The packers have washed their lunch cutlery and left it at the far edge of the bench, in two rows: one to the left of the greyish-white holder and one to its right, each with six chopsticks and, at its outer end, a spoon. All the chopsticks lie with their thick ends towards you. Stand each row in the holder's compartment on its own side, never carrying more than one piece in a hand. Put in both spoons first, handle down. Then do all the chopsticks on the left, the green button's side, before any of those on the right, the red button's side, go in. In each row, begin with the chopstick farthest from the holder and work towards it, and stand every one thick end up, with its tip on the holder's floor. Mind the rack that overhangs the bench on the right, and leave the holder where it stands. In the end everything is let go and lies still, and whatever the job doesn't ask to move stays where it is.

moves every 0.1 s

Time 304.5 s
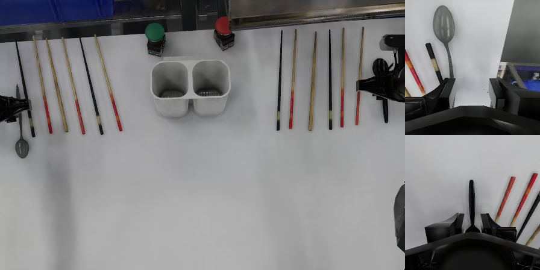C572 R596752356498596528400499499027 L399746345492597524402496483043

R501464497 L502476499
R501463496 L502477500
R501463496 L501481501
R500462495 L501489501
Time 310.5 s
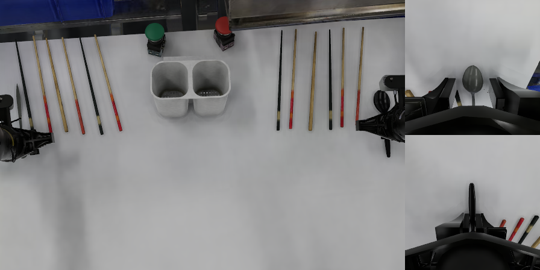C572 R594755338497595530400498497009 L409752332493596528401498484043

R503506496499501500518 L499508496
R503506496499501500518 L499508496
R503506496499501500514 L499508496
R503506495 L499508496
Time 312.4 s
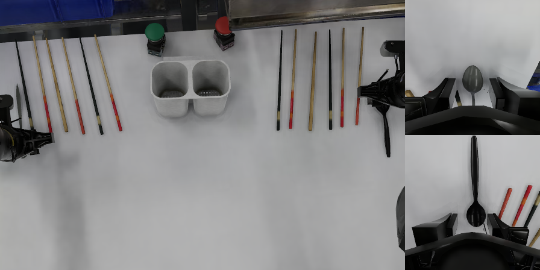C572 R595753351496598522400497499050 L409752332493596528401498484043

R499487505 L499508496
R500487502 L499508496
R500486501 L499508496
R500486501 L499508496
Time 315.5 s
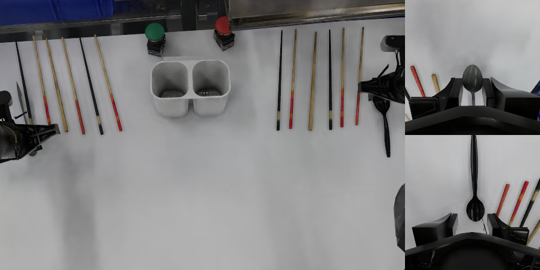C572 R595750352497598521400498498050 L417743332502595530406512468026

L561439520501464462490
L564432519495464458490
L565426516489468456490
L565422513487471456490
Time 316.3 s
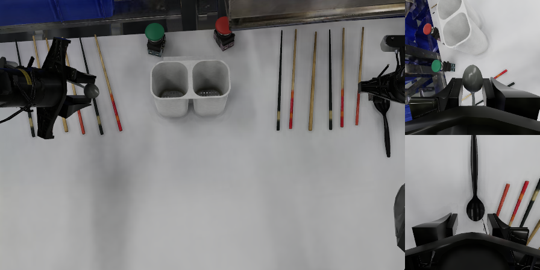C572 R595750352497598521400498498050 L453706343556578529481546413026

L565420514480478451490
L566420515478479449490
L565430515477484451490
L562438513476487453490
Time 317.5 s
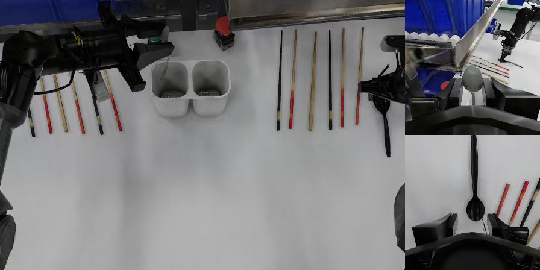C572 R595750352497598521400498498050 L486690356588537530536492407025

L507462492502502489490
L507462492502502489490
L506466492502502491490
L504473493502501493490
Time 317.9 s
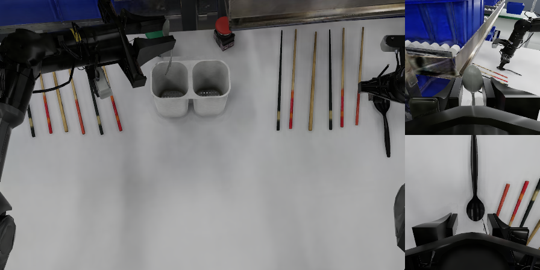C572 R595750352497598521400498498050 L487684356590531531536491407025

L503481494501501495490
L502490496501501497490
L501498498
hold
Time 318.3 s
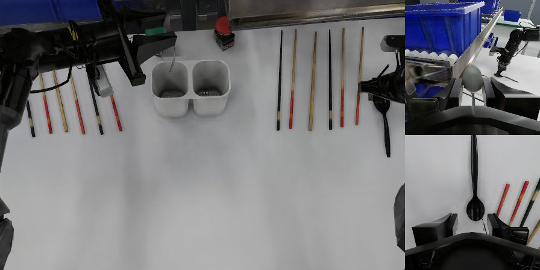C572 R595750352497598521400498498050 L488680355591527531535490407025

L500502500
L500503500
L500502500
L500502500
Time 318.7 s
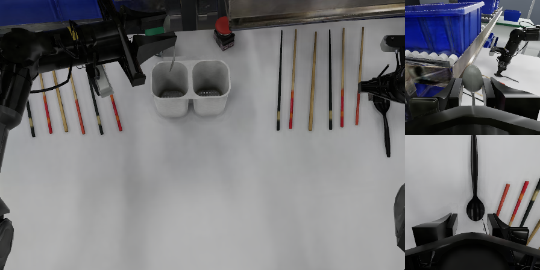C572 R595750352497598521400498498050 L488680355591527531535491407025

L500502500
L500502500
hold
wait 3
L499514501
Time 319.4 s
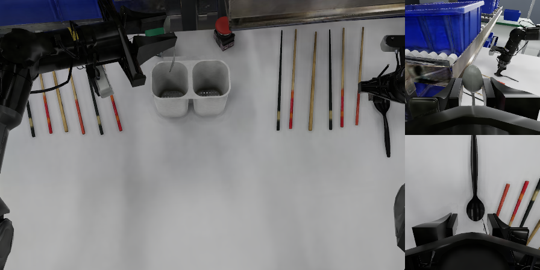C572 R595750352497598521400498498050 L488681354591527531534490407025

L499526501
L499541502
L499549503
L499553504
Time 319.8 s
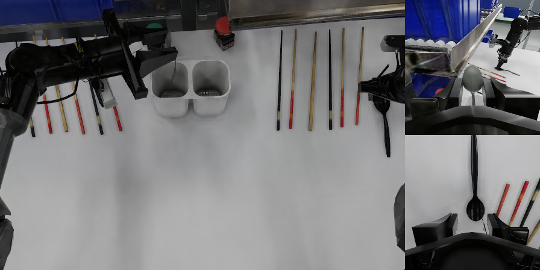C572 R595750352497598521400498498050 L487693354591527531534491407025

L499556503
L500556502
L500554501499501500490
L501547500
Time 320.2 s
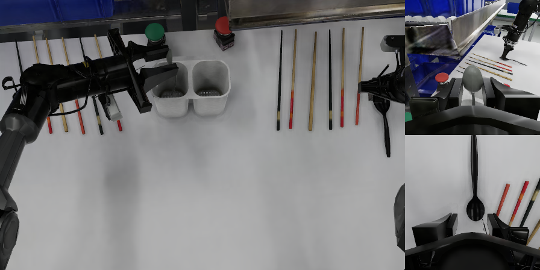C572 R595750352497598521400498498050 L487709355590528532536491407025

L501540498
L501528497499503500490
L502519495499504499490
L502511495499504499490
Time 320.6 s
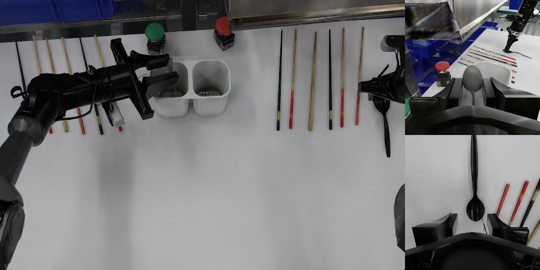C572 R595750352497598521400498498050 L487718355590529533537491407025

L502506494499504499490
L502504493499504499490
L502504493499504499490
L502504493499504499490
L502503493499504499490
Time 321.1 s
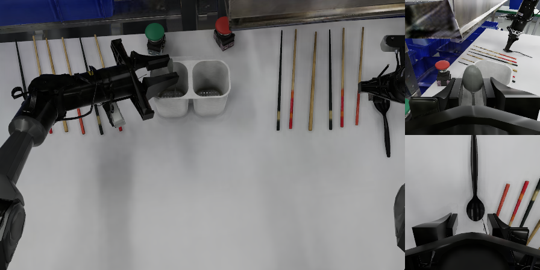C572 R595750352497598521400498498050 L487719355590529533537491407025

L502503494499504499490
L501502495499503499490
L500501497
hold
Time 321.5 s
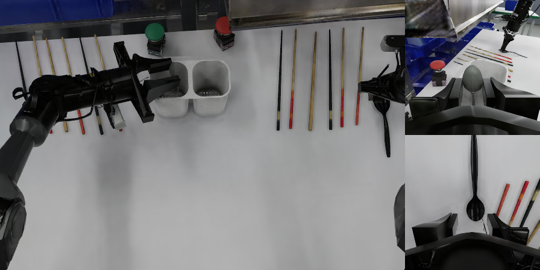C572 R595750352497598521400498498050 L488719354591528530534490406025

hold
hold
hold
hold
R497505500500499500500 L500500500500500500517
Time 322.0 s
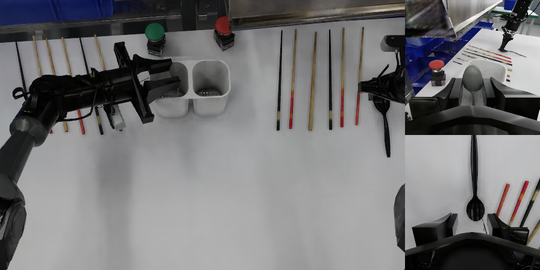C572 R595750352497598521400498498050 L488719354591528529533490406026

R495510500499497500500 L500500500500500500517
R495514501 L497495499500500500515
R496517501 L494490498
R498521500 L487482495501500501480
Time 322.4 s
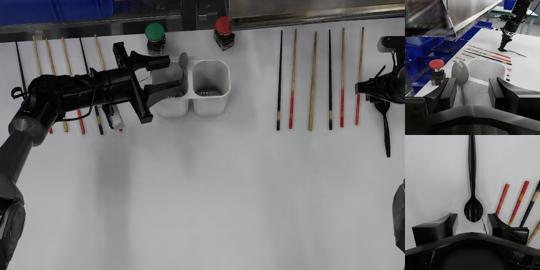C572 R594752353498598522400498497050 L487719353591528529533490406037

R499524499 L481474492502501501480
R499520499 L470482488508506509490
R499516499 L461494484514510516500
R499511499 L451514480520516527500
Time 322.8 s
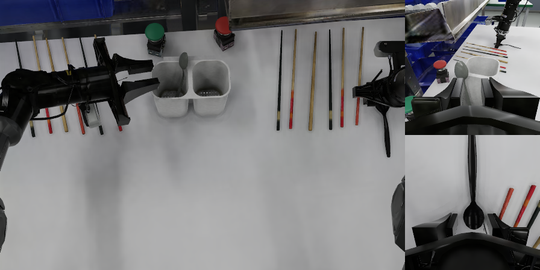C572 R594756352498598521400498497050 L477714350590535525526502403023

R499509499 L446527478525521535500
R499508499499499501460 L444536479526524540500
R499508499499499501460 L444540481526525543500
R499502499499499501464 L444539486525526544500
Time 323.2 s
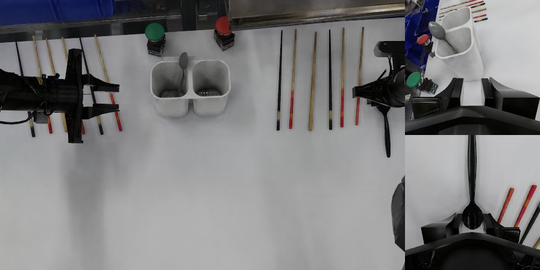C572 R594756353498598522400498497034 L458724342575565514491531405023

R499496498499499500467 L444538490525527544500
R497484499500499500467 L441538494523528545500
R496473499500499500467 L438538497523528545500
R482459504505498500490 L435537501522530545500
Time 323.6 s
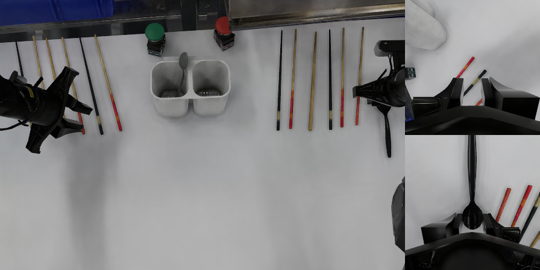C572 R594753352497598521400498496034 L441733337545589509446535424023

R470450509511498500490 L434536503521532546500
R453444513518497499490 L438532507520532544500
R442443516523497499490 L441528510519532541500
R435442516527497499490 L450522513516528535500
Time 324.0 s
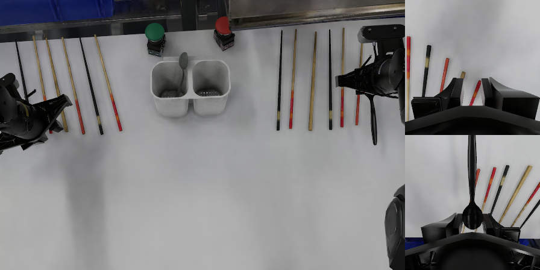C572 R579736356498593538400501492034 L424743335510599513414516451023

R433441516530497500490 L457516515515525530500
R435439515532496501490 L468510516513520522500
R436438514534495501490 L477505516511516517500
R437436512535493503490 L485501516509512512500
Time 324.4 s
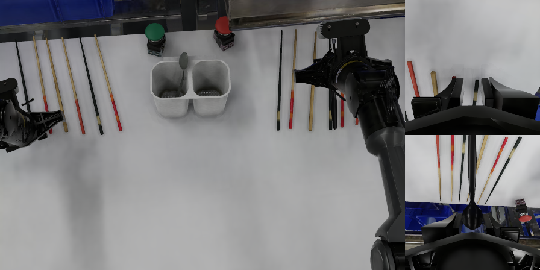C572 R557718359495577564401504487034 L416747335496598518406502466023

R436433511536491504490 L489499516509509509500
R436431508537488506490 L492498516508507507500
R435430505538486508490 L494498515508506506500
R431431501539482512490 L494498515508506506500
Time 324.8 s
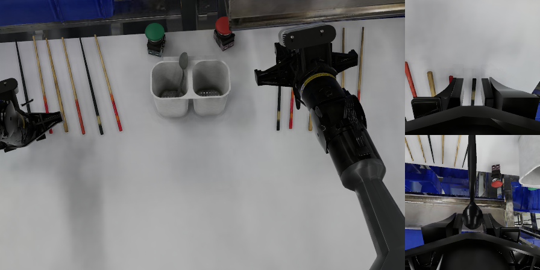C572 R536700360482551584403505476034 L415747335494598518405500468023

R428432498540479514490 L494498515508506506500
R428443495537476516490 L495498514507506505500
R429453493533473517490 L497498511506504503500
R438468491527475516490 L499499507504502502500
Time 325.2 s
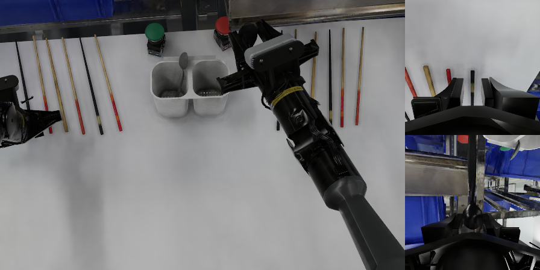C572 R514685359457516589410504456034 L414747338491597524404498472023

R448481492521477514490 L500500504
R463491494514483511490 L500500502
R473494496510488510490
R484492498506493508490
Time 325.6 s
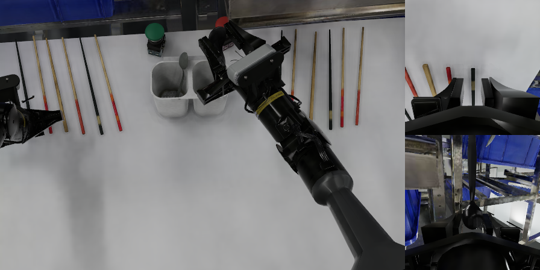C572 R503684357443503582418504443034 L414747338491596525404498473023

R490491500505495507490
R494490500504497506490
R494490501504497506490
R495490501504497506490
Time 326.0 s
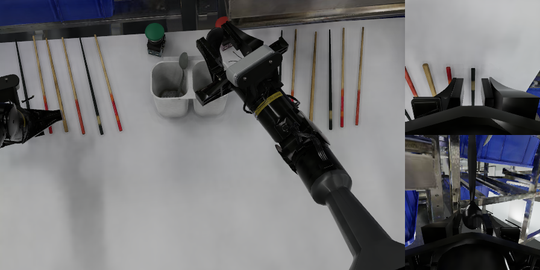C572 R502684356442502581419503442034 L414747338491596525404498473023

R495490501504498506490
R496490501504498505490
R497491501503499503490
R499492501502500502490
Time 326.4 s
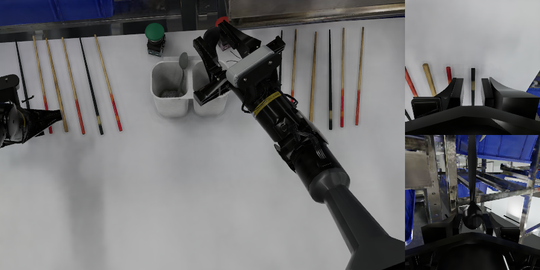C572 R501683356440498580420502440034 L414747338491596526404498473023

R500494501
R500496501
R500498500
hold
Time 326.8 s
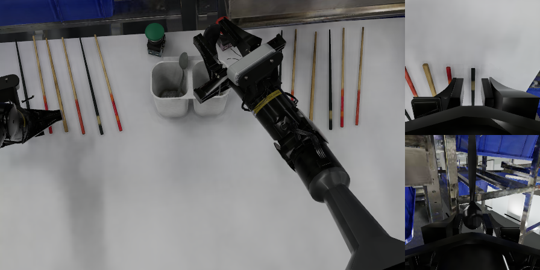C572 R501681357441497580420501441034 L414747338491596526404498473023

hold
hold
R500512500
R501525500
R501540499
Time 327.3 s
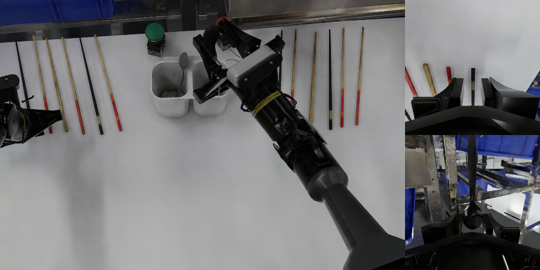C572 R501684357440495580420501440034 L414747338491596526404498473023

R502552499
R502557499
R502555498
R502551497
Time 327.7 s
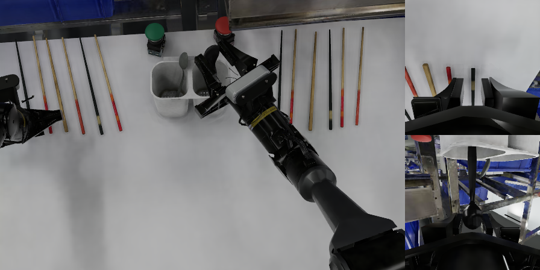C572 R502701357441497580420501441034 L414747338491596526404498473023

R501547496
R501540496
R501535496
R501524496
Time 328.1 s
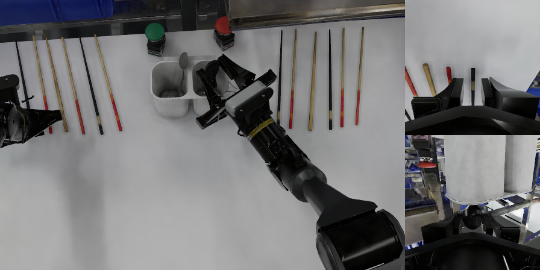C572 R502714357441497581419501441034 L414747338491596526404498473023

R500517496
R500509496
R500505496
R500503496
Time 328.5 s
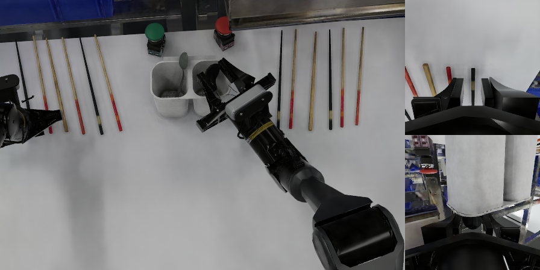C572 R502716357441496581419501441034 L414747338491596526404498473023

R500503496
R500503496
R499502497
hold
